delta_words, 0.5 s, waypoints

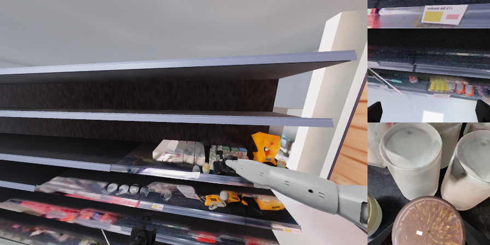R 245 483 644, -7 68 73, 100 0 10, 52. L -227 774 458, -10 63 77, 99 16 -1, 90. Base. Camera 526, 0 23 97, 100 0 0

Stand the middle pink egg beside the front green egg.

R left 2 down 14 near 1 tipaway 0 open 13 L right 0 close 1 B500500500
